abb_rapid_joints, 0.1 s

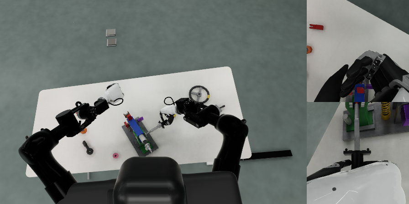R joints 84 -23 -24 70 -56 18 5, 399 -98 102, -49 40 -77, 84 45 -30, 20, tips -36 124 220, -31 162 204, -40 120 159, -60 125 150, -80 130 142. L joints -103 35 28 -85 115 -5 -2, 518 161 228, 27 11 -96, 52 -85 5, 43, tips 36 115 225, 30 174 207, 41 123 159, 61 128 151, 82 135 145. Camera 22 -29 1224, 41 -1 -91, -6 -100 -2
T_ROB_R: MoveAbsJ [84.1,-22.9,-24.3,69.7,-55.7,18.5,5.1], vmax, fine, tool0;
T_ROB_R: g_MoveTo 20.4;
T_ROB_R: Set_thumb [-36.3,123.8,220.3];
T_ROB_R: Set_index [-30.9,161.6,204.3];
T_ROB_R: Set_middle [-39.6,119.9,158.6];
T_ROB_R: Set_ring [-60.0,125.0,150.0];
T_ROB_R: Set_little [-80.1,129.9,142.2];
T_ROB_L: MoveAbsJ [-103.3,35.4,28.3,-84.6,114.8,-4.5,-2.2], vmax, fine, tool0;
T_ROB_L: g_MoveTo 43.1;
T_ROB_L: Set_thumb [36.1,115.0,224.8];
T_ROB_L: Set_index [30.2,174.2,207.1];
T_ROB_L: Set_middle [41.0,122.7,159.2];
T_ROB_L: Set_ring [61.3,127.8,151.1];
T_ROB_L: Set_little [81.7,134.6,144.6];

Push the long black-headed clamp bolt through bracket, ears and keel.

T_ROB_R: MoveAbsJ [84.4,-22.6,-23.9,70.7,-55.1,18.1,3.8], vmax, fine, tool0;
T_ROB_R: g_MoveTo 0.0;
T_ROB_R: Set_thumb [-36.3,123.7,220.4];
T_ROB_R: Set_middle [-39.5,119.9,158.5];
T_ROB_R: Set_little [-80.1,129.9,142.0];
T_ROB_L: g_MoveTo 46.3;
T_ROB_L: Set_thumb [36.1,115.5,224.7];
T_ROB_L: Set_index [30.4,173.4,207.2];
